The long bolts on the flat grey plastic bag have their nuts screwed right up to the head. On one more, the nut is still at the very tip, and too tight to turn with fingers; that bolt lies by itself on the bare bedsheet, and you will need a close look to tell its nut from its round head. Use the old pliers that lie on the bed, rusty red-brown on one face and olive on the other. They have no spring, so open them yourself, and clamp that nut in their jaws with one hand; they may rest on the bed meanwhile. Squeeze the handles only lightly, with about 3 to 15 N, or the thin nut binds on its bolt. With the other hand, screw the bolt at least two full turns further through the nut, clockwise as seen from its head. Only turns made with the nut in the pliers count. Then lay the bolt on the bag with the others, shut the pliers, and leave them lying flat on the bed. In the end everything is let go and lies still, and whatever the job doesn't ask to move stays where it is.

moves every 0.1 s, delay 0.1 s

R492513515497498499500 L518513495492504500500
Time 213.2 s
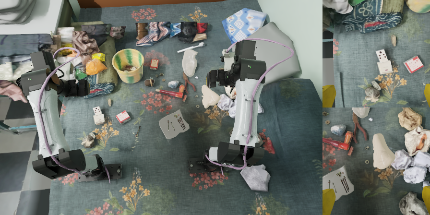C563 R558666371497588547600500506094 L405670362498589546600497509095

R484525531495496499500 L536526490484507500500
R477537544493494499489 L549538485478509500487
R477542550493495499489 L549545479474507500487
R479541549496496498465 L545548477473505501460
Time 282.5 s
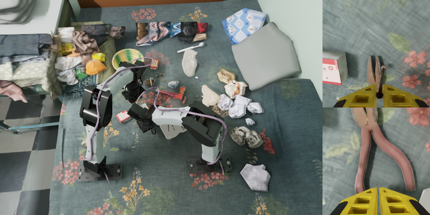C563 R476737354488594531587495549002 L460729379496600493576507565006

R488496505501499504500 L504490517508499497494
R490496504501499504500 L503492513507500498494
R495498503 L502493508505500498494
R497499502 L502493505503501499494
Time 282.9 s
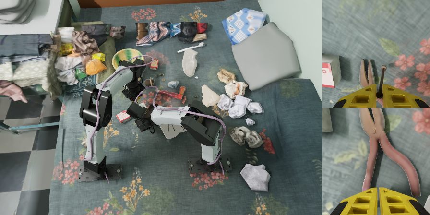C563 R473736355484594532587498550002 L461728383499600498575502566006

L501494502
L500494501
L499496499
L499496499
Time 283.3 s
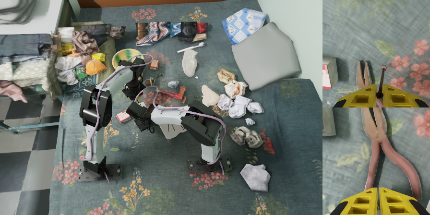C563 R472736355483593532587498550002 L461728383499600499575501566006

L499497499
L499497499
L499499498
L499500498
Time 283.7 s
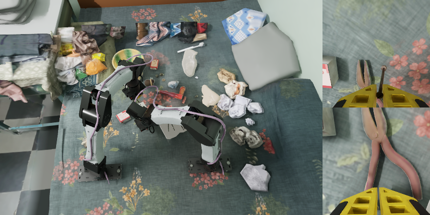C563 R472736355483593532587498550002 L461727384500600500575500566006

L499501498
L499501498
L499501498
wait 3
R504503501500495499500
R507506503500489499500
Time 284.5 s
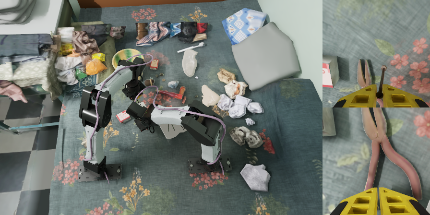C563 R472736356483593532586498551002 L461727383500600500575500566006

R508510503500486500500
R508511502500485500500
R502508500500488501500
R497505499501492502500
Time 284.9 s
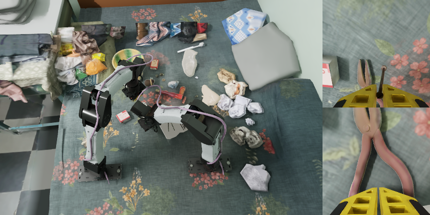C563 R476740357482594529581497559002 L461727383500600500575500566006

R495503499501495502513
R498504498501497502513
R499504497500498501514
R501504497500499500508
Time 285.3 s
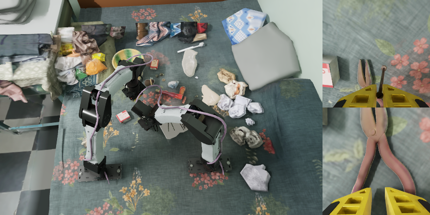C563 R475740357479593529578498563017 L461727383499600500575501566006

R500502497499499500511
R501502497499499500508
R501502497499499500511
R501502497499500500507
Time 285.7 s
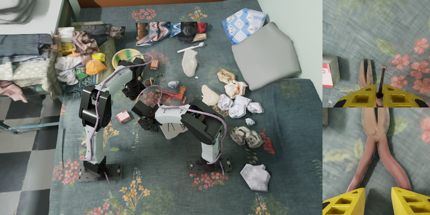C563 R474740357478593529578498563030 L461727383499600500575501566006

R502502497499500499511
R503502497499500499508
R504498497499500498505
R505494497
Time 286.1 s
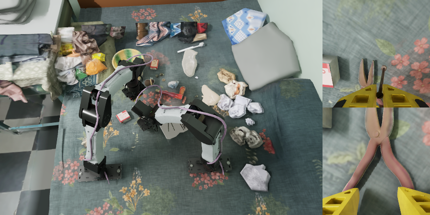C563 R474740357477593529577499563042 L461727383499600500575501566006

R505487497
R504479497
R504477496506501504500
R501475496513503511500
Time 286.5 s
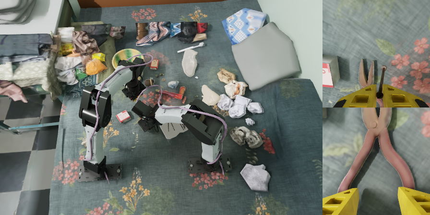C563 R476739356480594527577498563042 L461727383499600500575501566006

R500479498518503515513 L499500499500496502494
R495484501519504516513 L497500498499493504494
R489486509520504518520 L495501496498487507494
R487484512521504519514 L494501494497483509494
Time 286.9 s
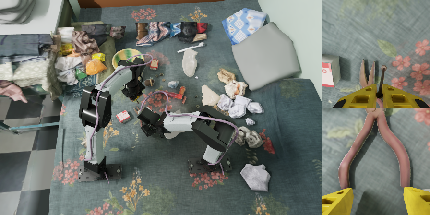C563 R480739352473589537577497564058 L460727383498600499573502568006

R486481513522504520520 L494502494497481510494
R484478512522503521513 L494503496497480511494
R483477513522503522520 L497505496497483510494
R484478511521503522514 L498508496496486509494
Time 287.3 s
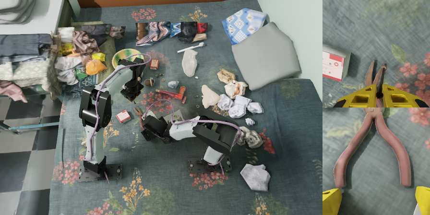C563 R480741351464578551578495563083 L457725382490599498559508580006

R485478511517503517507 L499512496495491506494
R485479511512502513500 L500513497496494505494
R485479512509502510500 L502512499496497503494
R490484509507502507500 L502511499497498503494
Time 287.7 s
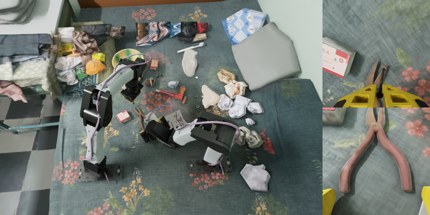C563 R478738352455566560578497562094 L456725381486599496551511585006

R493488507505502505500 L503511499496499503494
R495491506504502503500 L503511500496500503494
R496493504503502502500 L503510500497500502494
R497495503 L502506499
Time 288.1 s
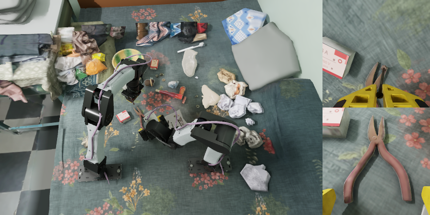C563 R477736354454563563579497561094 L457727381484598493550514585006

R497497502
R497497501
R497498501
R497497500
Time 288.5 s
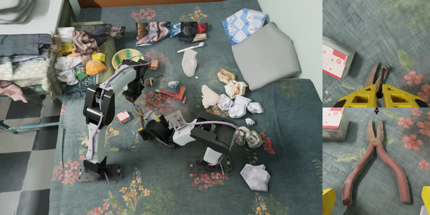C563 R477736354454562564580497560094 L457728381483598493550515585006

R498498500
R498499500
R500499500
hold
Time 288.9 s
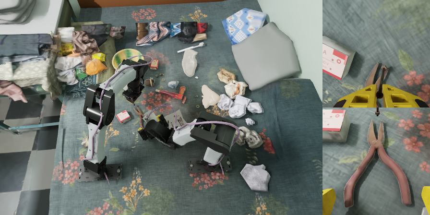C563 R477735354454562564580497560094 L457728381483598493550515585006

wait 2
R501502499499498500500 L500503499500499500494
R501504497499496500500 L500507497500497500494
R501506497499496500500 L501509496
R501509497500497500500 L502510495
R503512497 L504509493
R504514497 L505507493
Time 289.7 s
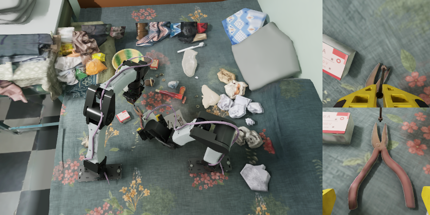C563 R475735354452561563579498562094 L457729380483598492548515586006

R505512497 L506504491
R504510498 L506502491
R504508498 L505500493
R505509498 L505499492
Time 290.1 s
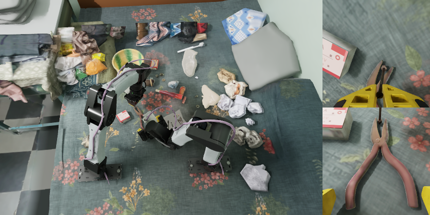C563 R475737354452561563579498562094 L458731378481598492548516586006

R505509498 L506499490
R505509497 L507499490
R505509497 L507500489
R506508497 L507500489
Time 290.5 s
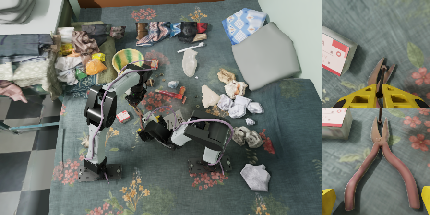C563 R475738354452561563578498562094 L459731376481598493548516586006

R506507498 L506500491500499497494
R506507497 L505500492500499497494
R506507497 L504500493499499497494
R504506497 L504500494499499497494
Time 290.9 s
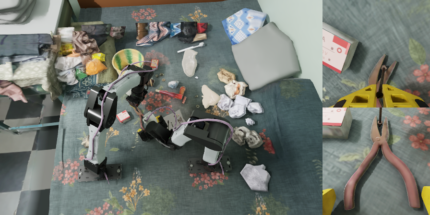C563 R476739354452561563578497562094 L460731375480598493548515586006

R502504498 L504500494499500497494
L503500494499500497494
L503500494499500497494
L502500495
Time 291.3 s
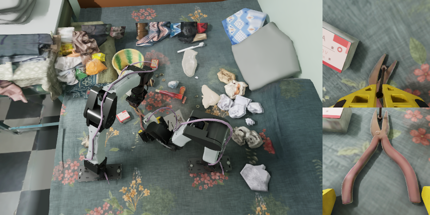C563 R476740353452561562578497563094 L460731375481598494548515587006

L502500497
hold
hold
hold
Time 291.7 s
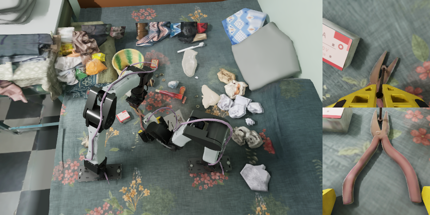C563 R476740353451561562577497563094 L460731374483598493548515586006

L501499499
L501497499
L502498498
L502498497
L501499497
L501500498
hold
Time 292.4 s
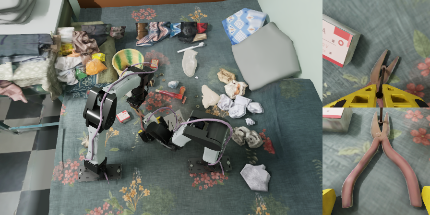C563 R476740353451561562577497563094 L461731373483598492549515586006

hold
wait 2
R502500501500500500495
R503500502500499500495
R502500502500499500495
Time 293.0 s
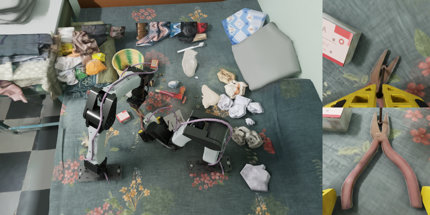C563 R477740353452562562578497563089 L461731373483598492548515586006

R500499501500499500495
R499499500500499500495
R499499500500499500495
R500499500500499500495
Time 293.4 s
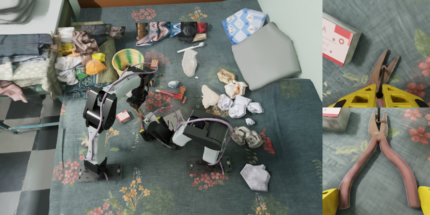C563 R477740353451562562577498563084 L461731373483598492548515586006

R500499500500500500495
R500499500500500500495
R500499500500500500495
R500499500500500500495
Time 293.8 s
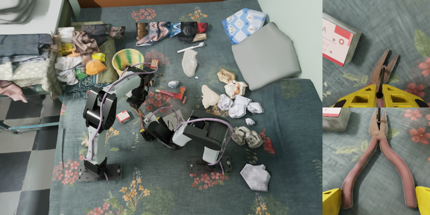C563 R477740353451562562577498564078 L461731373483598492548515586006

R500499500500500500495
R500499500500500500495
R500499500500500500495
R500499501500500500495
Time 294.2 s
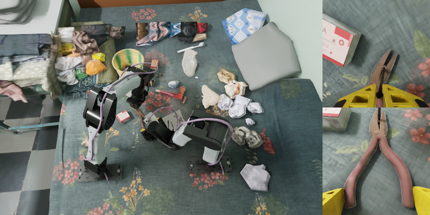C563 R477740353451562562577497564073 L461731373482598493548515586006

R500499500500500500495
R500499500500500500495
R500499501500500500509
hold
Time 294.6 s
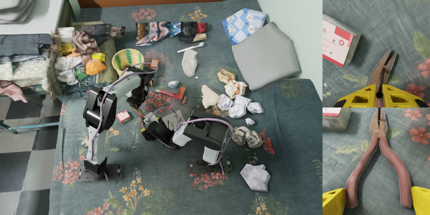C563 R477740353451562561577497564070 L461731373482598493548515586006

hold
hold
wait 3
L500500500500500500520
L500500500500500500520
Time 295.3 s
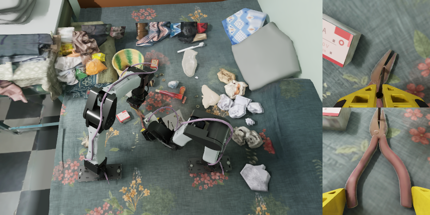C563 R477740353451562561577497564070 L461731373483598492548515586009

L499500500500500500516
L497500501
L496500502
L496500502
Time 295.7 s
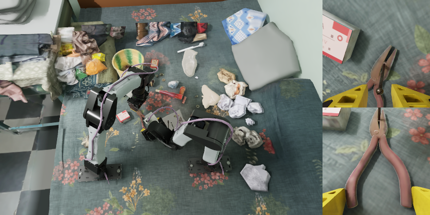C563 R477740353451562561577497564070 L462731372484598492548515586025

L497499502503492499500
L497499502505485497500
L498498503506478494500
L499494506508475492500
L501492508510473491500
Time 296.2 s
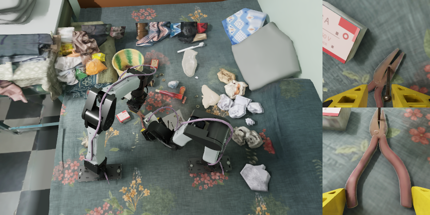C563 R477740353451562561577497564070 L461732371487599492535512593025

L502493507510472491500
L503495507508476492500
L503495508507480493500
L502496508505487494500
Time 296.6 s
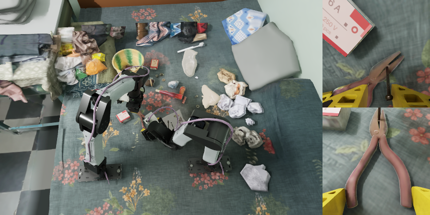C563 R477740353451562561577497564070 L461731371494600496516505599025

L502496507504492496500
L501496506503495497500
L501495505503496498500
L500495504502497498500
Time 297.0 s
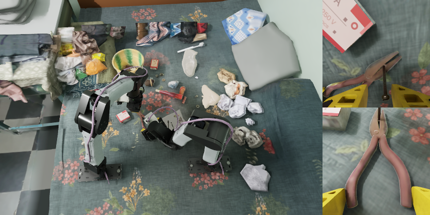C563 R477740353451562561577497564070 L462732372496600498509503600025

L500495504502498498500
L500496504
L500497503
L501499502
